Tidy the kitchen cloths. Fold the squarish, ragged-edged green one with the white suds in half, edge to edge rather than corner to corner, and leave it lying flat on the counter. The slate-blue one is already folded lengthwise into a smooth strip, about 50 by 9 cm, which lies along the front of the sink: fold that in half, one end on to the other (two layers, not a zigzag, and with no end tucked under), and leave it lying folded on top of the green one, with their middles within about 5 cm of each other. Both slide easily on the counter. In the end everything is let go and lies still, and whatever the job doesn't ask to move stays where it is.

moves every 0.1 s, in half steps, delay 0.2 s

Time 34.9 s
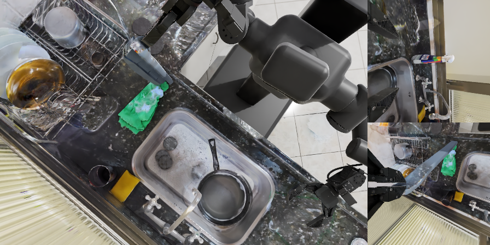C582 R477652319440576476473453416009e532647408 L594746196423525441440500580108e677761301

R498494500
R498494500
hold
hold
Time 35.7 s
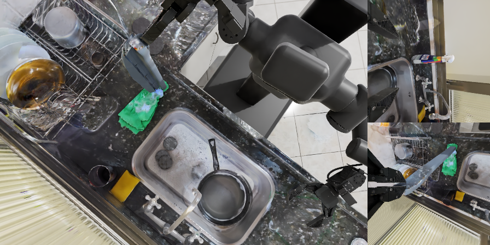C582 R476651319439576476473452417009e533647409 L594746196423525441440500580108e677761301

hold
hold
hold
hold
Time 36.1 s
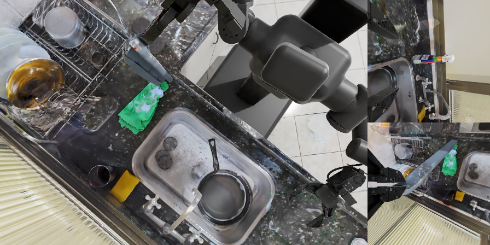C582 R476651319439576476473452417009e533647409 L594746196423525441440500580108e677761301

hold
hold
hold
hold
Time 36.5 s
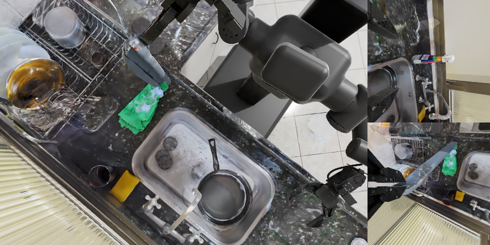C582 R476651319439576476473452417009e533647409 L594746196423525441440500580108e677761301

hold
hold
hold
hold
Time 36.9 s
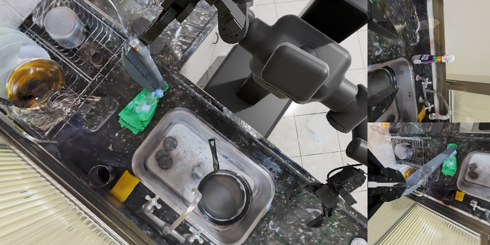C582 R476651319439576476473452417009e533647409 L594746196423525441440500580108e677761301

hold
hold
hold
hold
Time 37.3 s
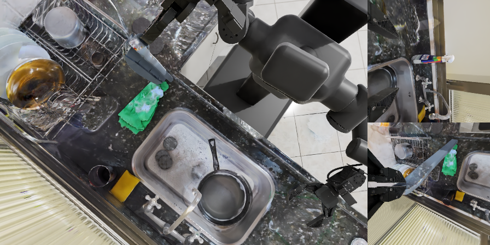C582 R476651319439576476473452417009e533647409 L594746196423525441440500580108e677761301

hold
hold
hold
hold
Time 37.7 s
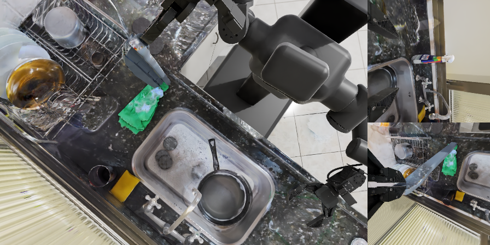C582 R476651319439576476473452417009e533647409 L594746196423525441440500580108e677761301

hold
hold
hold
hold
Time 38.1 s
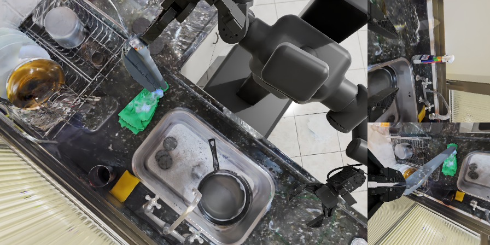C582 R476651319439576476473452417009e533647409 L594746196423525441440500580108e677761301

hold
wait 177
R510508500500504502491
R520516501498508502491
R519522493501510504491
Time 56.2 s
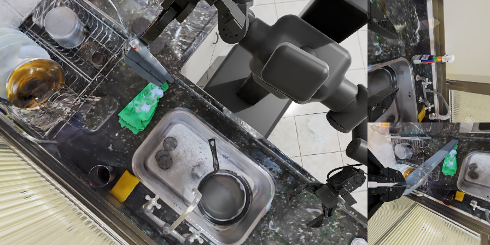C582 R476651320439576476472452417009e534647409 L594746196423525441440500580108e677761301

R512522488501510504491e545486489
R492522477e525482482
R473520472502500502491
R464524467
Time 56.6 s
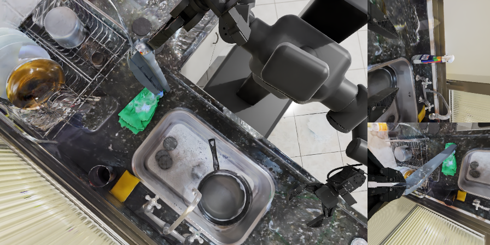C582 R479654318436574479469451419009e540645408 L594746196423525441440500580108e677761301

R466524465
R464526463500498498491
R463528461
R461534462500494498491
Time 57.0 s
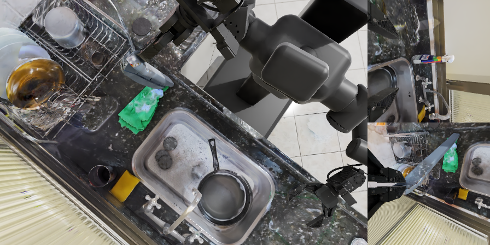C582 R473658311435573479470450419009e538642403 L594746196423525441440500580108e677761301

R461538460500492498491e453498485
R466544465498494498491
R473544470498494498491
R480542477
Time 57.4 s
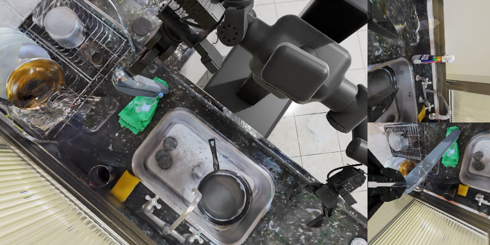C582 R464663302436572475474448419009e531640400 L594746196423525441440500580108e677761301

R490534489
R493530493501498496491
R490524489
R490522489
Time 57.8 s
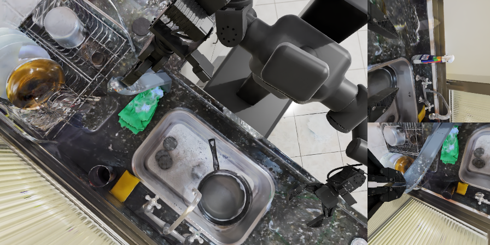C582 R461668298436572473475447419009e527640398 L594746196423525441440500580108e677761301

R491520491500498500491
R493516493
R493516493
R493514493
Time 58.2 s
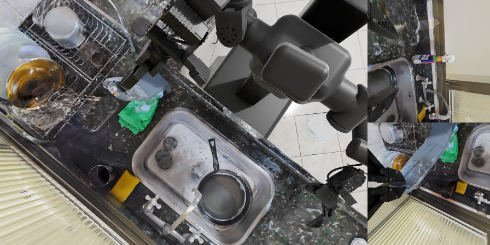C582 R459672296437572471476447419009e526640398 L594746196423525441440500580108e677761301

R493514493500498500491
R495512495e484506503
R498510498
R502506498
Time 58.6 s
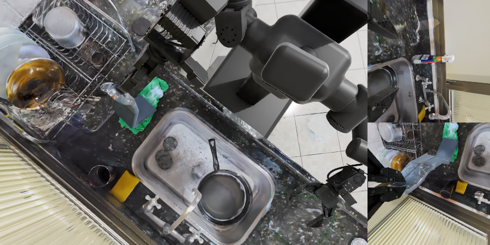C582 R458673295437572471477446419009e525640397 L594746196423525441440500580108e677761301

hold
hold
hold
hold
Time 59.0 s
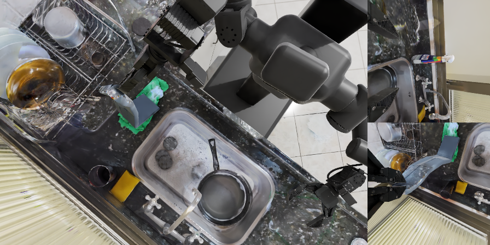C582 R457674295437572470477446419009e523640397 L594746196423525441440500580108e677761301

hold
hold
hold
hold
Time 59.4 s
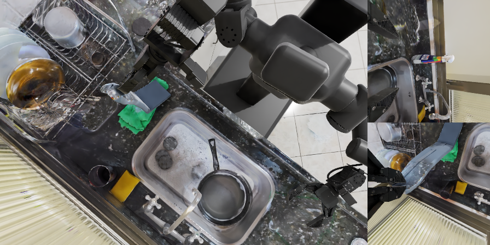C582 R457674295437572470477446419009e523640397 L594746196423525441440500580108e677761301

hold
hold
hold
hold
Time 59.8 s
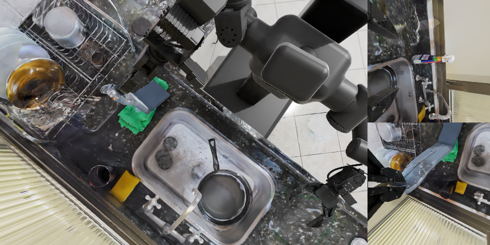C582 R457674295437572470477446419009e523640397 L594746196423525441440500580108e677761301

R481516483498498500491
R464532463
R474530476
R472528476498500500491
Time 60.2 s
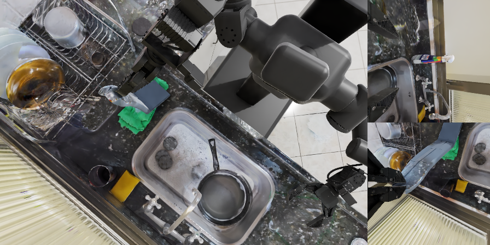C582 R455676292437571469479445419009e521640396 L594746196423525441440500580108e677761301

R462528464494498503491
R474530476
R472532476500498500491
R462532464496498503491
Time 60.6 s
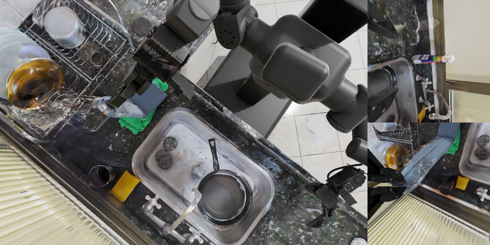C582 R449682286437570467480444420009e516639391 L594746196423525441440500580108e677761301

R470532474e464506477
R472536474498500498491e462508478
R468542463498498498491
R473538472
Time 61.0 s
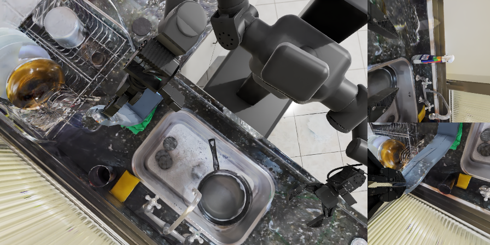C582 R443688280436568465482442421009e510639386 L594746196423525441440500580108e677761301

R474542476
R471548470498498500491
R476546477
R479546483
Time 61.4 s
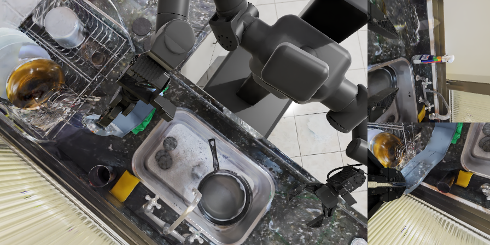C582 R437696274436568464483441421009e504640380 L594746196423525441440500580108e677761301

R479546481
R483548484
R491528491
R491520493e483512493
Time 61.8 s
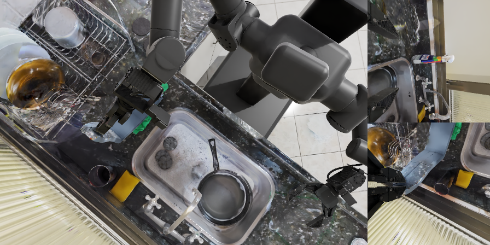C582 R433705270437568463483441421009e499642374 L594746196423525441440500580108e677761301

R491520491e480512491
R493526493
R495520493
R495514495
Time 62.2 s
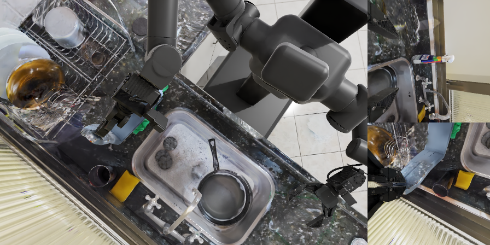C582 R432710268437568463483442421009e496644372 L594746196423525441440500580108e677761301

R495512495
R493510495
R493510497
R493510497
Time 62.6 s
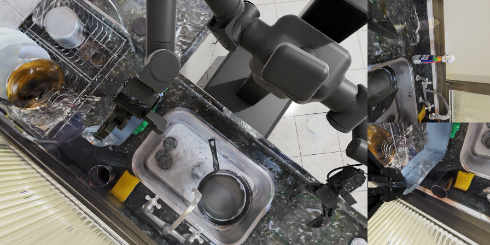C582 R431713267437569463483442421009e495644370 L594746196423525441440500580108e677761301

R495506497
hold
hold
hold
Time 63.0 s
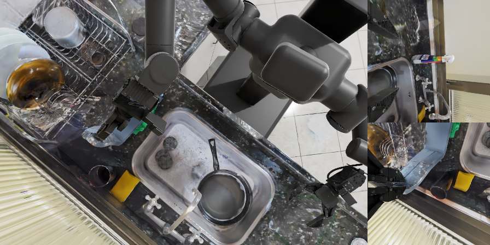C582 R430715267437569463483442420009e494645369 L594746196423525441440500580108e677761301

hold
hold
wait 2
R520502521500512502491
R541506544503528506491
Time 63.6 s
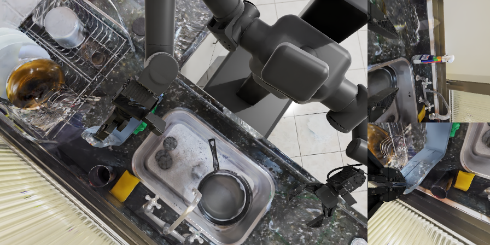C582 R430715266437568463483442421009e494645369 L594746196423525441440500580108e677761301

R560512545505520505491
R559516541505508503491
R538512532
R535514531
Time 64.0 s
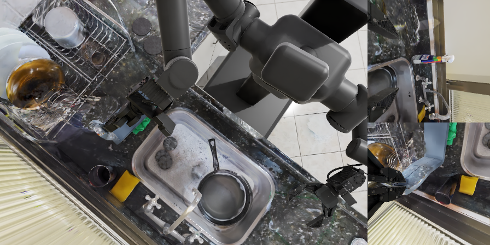C582 R437717275431567474472442423009e497642367 L594746196423525441440500580108e677761301

R541524542
R538524534502500500491
R538526532
R542534538500502500491e480520513
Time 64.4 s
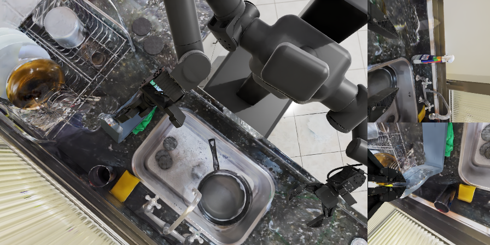C582 R444720282430567475472442423009e498642370 L594746196423525441440500580108e677761301

R540534534e481520509
R539538530
R540544536500500500491
R538546532
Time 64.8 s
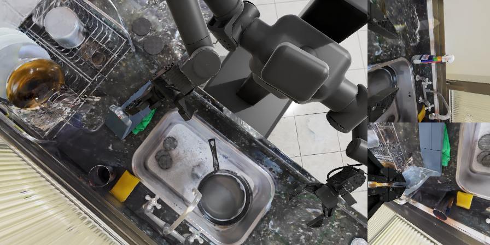C582 R451726290429566477471442424009e494646372 L594746196423525441440500580108e677761301

R537548527500502498491e461532462
R537554531498504500491e484504436
R532544521498504500491
R535544529497508505491e540452433
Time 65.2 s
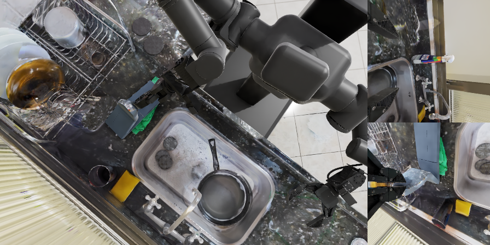C582 R457733296428566477469441425009e488651369 L594746196423525441440500580108e677761301

R540550536493510505491e567430423
R516528534497510507491e555448451
R510524539497510507491
R528536538491512508491
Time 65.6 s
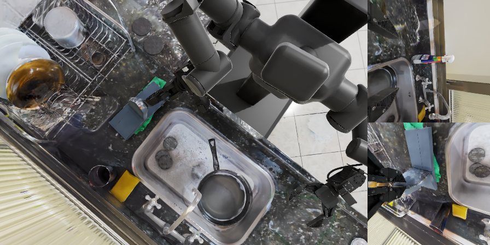C582 R465743301426563477467437430009e493644354 L594746196423525441440500580108e677761301

R534546549491514508491
R532544546491512508491
R520530535496508503491e497514456
R517526532498506500491e495516466
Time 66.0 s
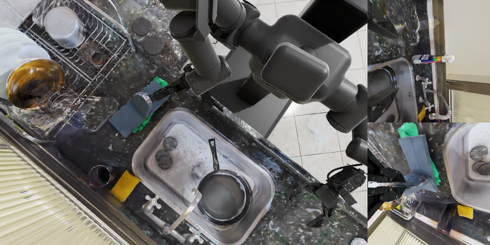C582 R470749307421556478466428439009e499641343 L594746196423525441440500580108e677761301

R521524527492508501491
R521528531496508501491
R512520522
R509516519498504498491e510504474
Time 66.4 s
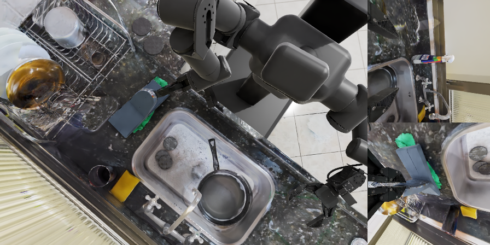C582 R474753311418553478465424445009e499644334 L594746196423525441440500580108e677761301

R510512515494506499491e514502473
R509512517
R509512517500504500491
R508512515498504500491
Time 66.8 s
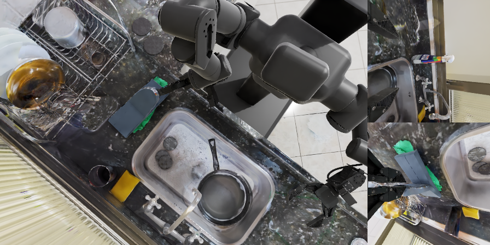C582 R476756314418553479463422449009e499646329 L594746196423525441440500580108e677761301

R508512515498504498491
R509512517498504498491e510506476
R506508511e515500477
R504504510
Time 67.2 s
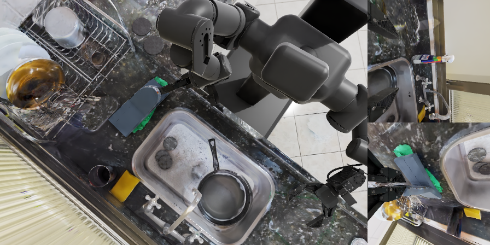C582 R477758315417552480462421452009e498649326 L594746196423525441440500580108e677761301

R503502506
R501502506
R501502506
R501500506
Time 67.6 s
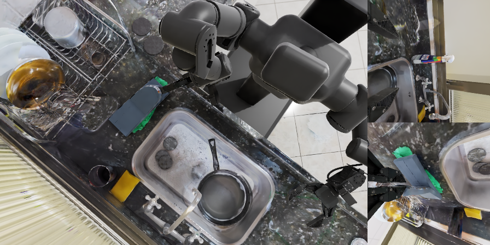C582 R478759316417552480461421453009e499649324 L594746196423525441440500580108e677761301

hold
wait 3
R500500500500500500517
R500500500500500500517
R500500500500500500514
